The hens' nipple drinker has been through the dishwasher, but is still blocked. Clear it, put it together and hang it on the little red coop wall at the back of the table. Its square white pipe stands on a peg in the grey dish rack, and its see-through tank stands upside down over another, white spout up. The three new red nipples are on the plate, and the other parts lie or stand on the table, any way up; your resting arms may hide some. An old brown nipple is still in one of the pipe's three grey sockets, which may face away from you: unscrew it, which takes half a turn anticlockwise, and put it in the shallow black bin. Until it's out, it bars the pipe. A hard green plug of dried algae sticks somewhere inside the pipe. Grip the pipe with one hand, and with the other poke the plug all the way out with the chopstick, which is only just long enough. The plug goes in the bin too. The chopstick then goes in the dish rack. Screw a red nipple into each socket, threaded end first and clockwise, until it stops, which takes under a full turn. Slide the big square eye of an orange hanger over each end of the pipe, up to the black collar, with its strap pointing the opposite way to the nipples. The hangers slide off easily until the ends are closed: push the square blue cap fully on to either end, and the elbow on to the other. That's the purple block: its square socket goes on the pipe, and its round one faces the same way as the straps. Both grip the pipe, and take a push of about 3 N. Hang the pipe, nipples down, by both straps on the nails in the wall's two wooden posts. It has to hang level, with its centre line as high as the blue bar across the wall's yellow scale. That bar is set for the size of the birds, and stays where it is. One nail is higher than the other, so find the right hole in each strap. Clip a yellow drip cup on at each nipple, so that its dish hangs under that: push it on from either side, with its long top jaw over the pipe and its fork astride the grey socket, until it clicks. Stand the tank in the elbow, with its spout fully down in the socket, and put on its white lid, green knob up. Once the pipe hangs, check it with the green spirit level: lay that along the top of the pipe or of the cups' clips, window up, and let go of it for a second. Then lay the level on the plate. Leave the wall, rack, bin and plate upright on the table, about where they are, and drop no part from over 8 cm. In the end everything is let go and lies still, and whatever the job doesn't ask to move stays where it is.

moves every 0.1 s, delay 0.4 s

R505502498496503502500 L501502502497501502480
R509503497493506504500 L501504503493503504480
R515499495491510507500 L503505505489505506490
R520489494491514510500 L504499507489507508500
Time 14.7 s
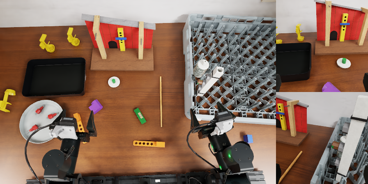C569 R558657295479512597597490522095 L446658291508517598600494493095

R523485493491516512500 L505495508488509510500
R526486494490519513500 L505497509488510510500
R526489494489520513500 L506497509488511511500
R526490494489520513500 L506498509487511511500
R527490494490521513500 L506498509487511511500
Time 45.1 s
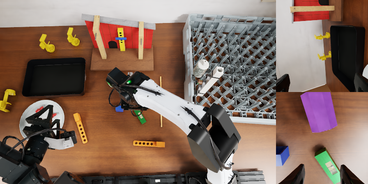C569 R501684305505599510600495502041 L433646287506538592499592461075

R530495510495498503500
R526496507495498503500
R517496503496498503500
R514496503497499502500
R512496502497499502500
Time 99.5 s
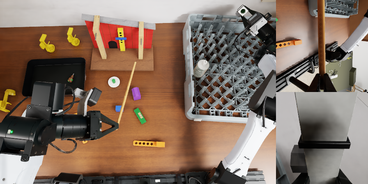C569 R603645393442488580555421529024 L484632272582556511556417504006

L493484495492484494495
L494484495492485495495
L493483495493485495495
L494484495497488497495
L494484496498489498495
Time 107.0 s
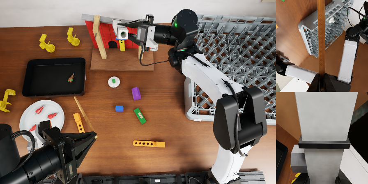C569 R480613341401489508513423562024 L474614262568551552499430571006

R462508485499494500490
R464517486499494500490
R470519489499496500490
R474525491499497500490
R476527491500497500490
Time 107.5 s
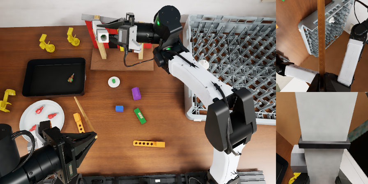C569 R467609334401488497508421561024 L474614262568551552499430571006

R476533491500497500490
R481528493
R481531493498498499490
R480532492499497500490
R476539490499497500490
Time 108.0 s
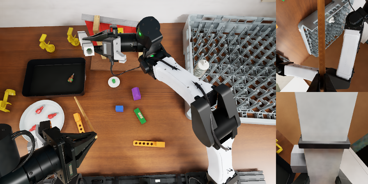C569 R457619330401488490504421561024 L474614262568551552499430571006

R481533492497497499490
R481530492498497499490
R481527492499497500490
R477531490500497500490
R481525491499497499490
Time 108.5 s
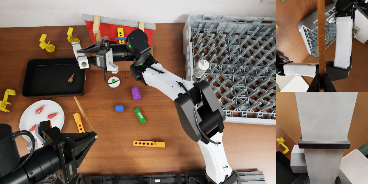C569 R449633327402488485500421562024 L474614262568551552499430571006

R480525490499497500490
R479523491501497501490
R476529490500496501490
R481525490499497500490
R482525490499497499490 L499501501
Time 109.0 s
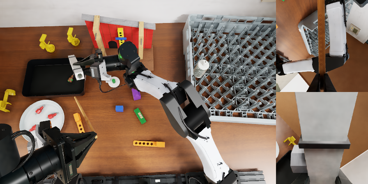C569 R443646324402489481497422562024 L474614262568551552499430571006

R483519492500497500490 L498502502
R483517493501497501490 L498503503499500500495
R485518491 L498502504
R487517491 L496504506
R488512492500498500490 L495507509
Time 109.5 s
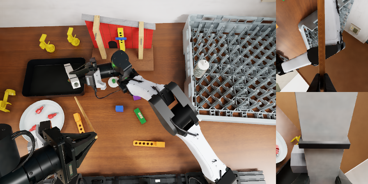C569 R436657322403489477494422562024 L474614262569551551499430571006

R490508494 L495507510
R492505495 L496505508
R494503495 L496505507
R495501496 L496505507
R495500496 L496506508
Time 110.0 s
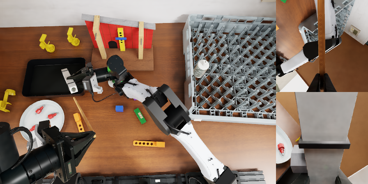C569 R432663320404489474492422562024 L473616264568552552498430572006

R495499496 L496505508
R495500496 L497504506
R496501496 L498502504
R496501496 L499501503
R498501498 L499501503
